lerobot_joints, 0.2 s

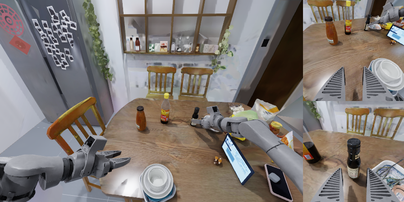R joints -37 -42 -14 -92 43 -42 1, 709 -304 82, 78 18 -59, 22 -98 -1, 71. L joints 103 58 -32 -150 -66 46 1, 379 156 156, 57 -48 -66, -58 -81 9, 54. Base. Camera 50 27 671, 84 0 -54, 0 -100 0
{"right_j1.pos": -37.1, "right_j2.pos": -41.6, "right_j3.pos": -13.7, "right_j4.pos": -92.4, "right_j5.pos": 43.0, "right_j6.pos": -41.8, "right_j7.pos": 0.8, "right_grip.pos": 59, "left_j1.pos": 102.6, "left_j2.pos": 57.8, "left_j3.pos": -32.5, "left_j4.pos": -149.6, "left_j5.pos": -65.8, "left_j6.pos": 46.3, "left_j7.pos": 1.4, "left_grip.pos": 45, "forward.pos": 0.0, "left.pos": 0.0, "turn_left.pos": 0.0}

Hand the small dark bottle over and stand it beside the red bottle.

{"right_j1.pos": -35.2, "right_j2.pos": -40.5, "right_j3.pos": -15.4, "right_j4.pos": -89.4, "right_j5.pos": 41.8, "right_j6.pos": -40.6, "right_j7.pos": 1.6, "right_grip.pos": 60, "left_j1.pos": 102.6, "left_j2.pos": 57.8, "left_j3.pos": -32.5, "left_j4.pos": -149.6, "left_j5.pos": -65.8, "left_j6.pos": 46.3, "left_j7.pos": 1.4, "left_grip.pos": 46, "forward.pos": 0.0, "left.pos": 0.0, "turn_left.pos": 0.0}
